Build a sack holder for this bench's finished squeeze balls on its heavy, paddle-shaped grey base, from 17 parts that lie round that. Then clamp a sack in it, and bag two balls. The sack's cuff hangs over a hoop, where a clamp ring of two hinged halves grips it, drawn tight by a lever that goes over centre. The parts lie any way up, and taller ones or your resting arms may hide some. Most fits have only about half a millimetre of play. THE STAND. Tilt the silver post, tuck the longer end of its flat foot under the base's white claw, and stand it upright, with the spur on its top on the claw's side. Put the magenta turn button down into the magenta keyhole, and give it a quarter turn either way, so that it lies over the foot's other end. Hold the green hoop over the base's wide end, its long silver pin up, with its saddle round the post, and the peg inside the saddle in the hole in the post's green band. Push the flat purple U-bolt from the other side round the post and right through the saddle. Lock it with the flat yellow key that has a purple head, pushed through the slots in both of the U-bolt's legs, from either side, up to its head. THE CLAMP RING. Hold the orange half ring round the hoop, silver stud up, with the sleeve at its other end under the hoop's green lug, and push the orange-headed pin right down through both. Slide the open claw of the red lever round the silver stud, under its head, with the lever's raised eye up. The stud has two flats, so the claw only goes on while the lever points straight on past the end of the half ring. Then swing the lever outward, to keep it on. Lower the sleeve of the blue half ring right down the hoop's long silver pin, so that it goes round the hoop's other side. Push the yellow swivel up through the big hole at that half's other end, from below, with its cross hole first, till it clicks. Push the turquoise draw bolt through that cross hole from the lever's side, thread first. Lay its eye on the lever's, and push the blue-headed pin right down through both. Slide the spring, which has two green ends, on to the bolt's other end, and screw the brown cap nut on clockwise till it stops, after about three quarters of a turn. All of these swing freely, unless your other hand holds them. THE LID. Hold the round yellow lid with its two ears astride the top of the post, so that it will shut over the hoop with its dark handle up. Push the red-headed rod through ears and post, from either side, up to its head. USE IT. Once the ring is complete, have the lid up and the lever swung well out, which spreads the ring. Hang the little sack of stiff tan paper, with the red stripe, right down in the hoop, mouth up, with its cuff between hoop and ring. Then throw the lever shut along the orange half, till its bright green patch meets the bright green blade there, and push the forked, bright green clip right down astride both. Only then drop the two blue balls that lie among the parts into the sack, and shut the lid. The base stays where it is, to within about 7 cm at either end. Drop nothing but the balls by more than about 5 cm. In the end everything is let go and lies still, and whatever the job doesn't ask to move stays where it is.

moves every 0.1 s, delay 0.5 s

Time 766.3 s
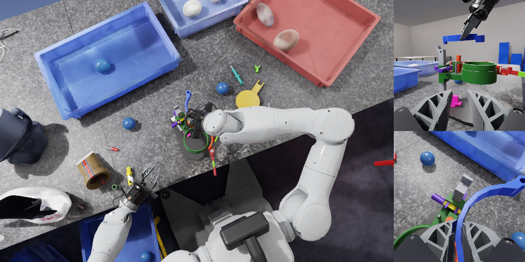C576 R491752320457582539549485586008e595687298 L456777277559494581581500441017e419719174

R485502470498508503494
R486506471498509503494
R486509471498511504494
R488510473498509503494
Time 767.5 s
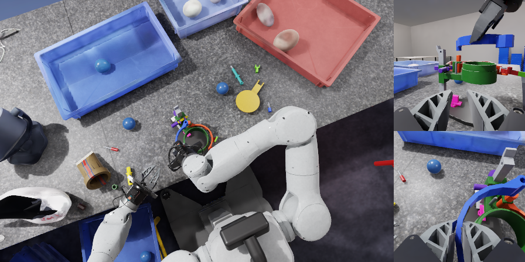C576 R478760294464579549580499561008e567682297 L456777277559494581581500441017e419719174

R500506499
R500506499
R500506499500501500494e496497498
R500504499e496496497
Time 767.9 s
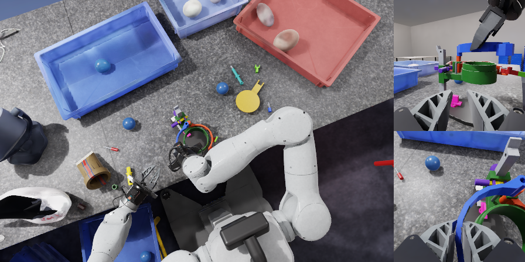C576 R478763294464579550580499559008e566684298 L456777277559494581581500441017e419719174

hold
R499499501
hold
hold
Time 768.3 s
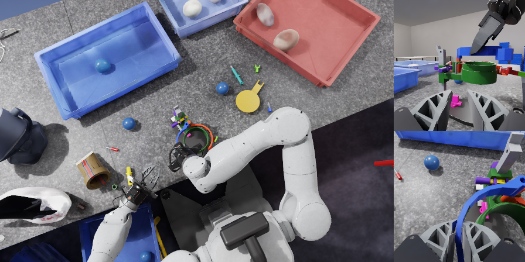C576 R478766293464579550581500559008e565684298 L456777277559494581581500441017e419719174

hold
R498501501500497501494
R498503501501494502494
R500504501501494501494
R501505500501494501494
R501503500501496501494
R502503499
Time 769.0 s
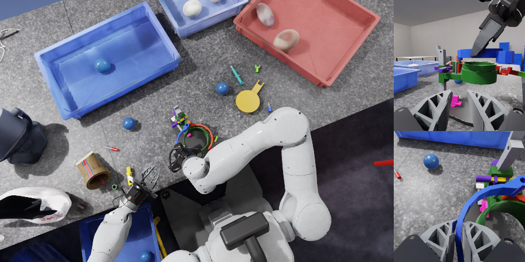C576 R478766293464579550581500559008e564684297 L456777277559494581581500441017e419719174

R501502499
R501503499
R501503499
R500503499
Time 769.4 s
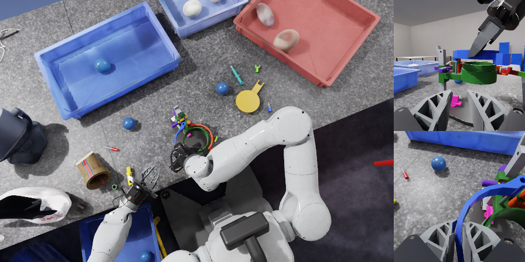C576 R477767294457577548575501566008e567684298 L456777277559494581581500441017e419719174

R500503499
R500504499
R500504499
R500504499
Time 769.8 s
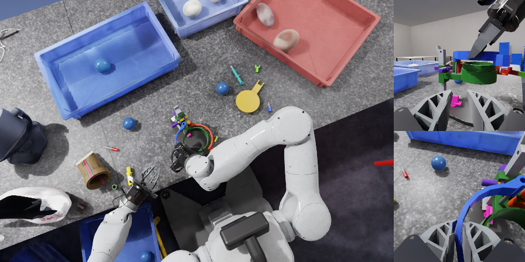C576 R477768294457577548575500566008e567684298 L456777277559494581581500441017e419719174

R500504500
R501505500
R500505499
R501506499
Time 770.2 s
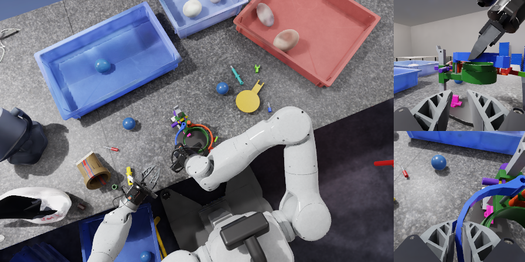C576 R477769294457577548575500566008e567684298 L456777277559494581581500441017e419719174

R501505500
R500502500
hold
hold
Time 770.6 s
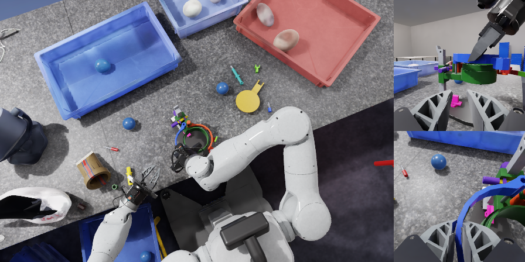C576 R477770294457577548575501566008e567685298 L456777277559494581581500441017e419719174

hold
hold
hold
R499499500
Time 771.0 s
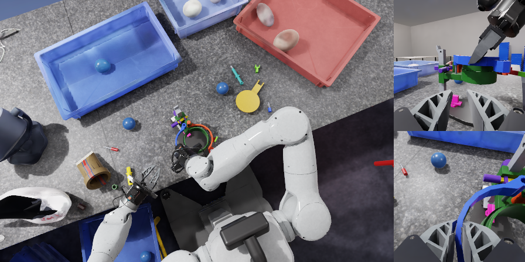C576 R477771294457577548575500566008e566686298 L456777277559494581581500441017e419719174

R499501500
R500503500
R500505500
R500505500
R500505500
R500505500
R500505500
R500505500
R500506500
R500506500
